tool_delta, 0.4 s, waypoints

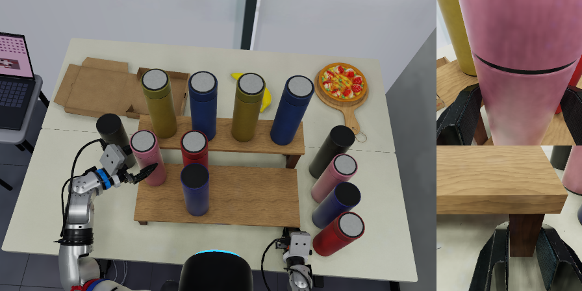R 227 1006 258, 3 29 96, 100 0 -4, 20. L -161 815 383, 77 20 61, 63 -1 -78, 63. Camera 1029, 2 89 45, 100 -2 0

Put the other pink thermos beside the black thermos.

R500500500500500500480 L507501502499500500459
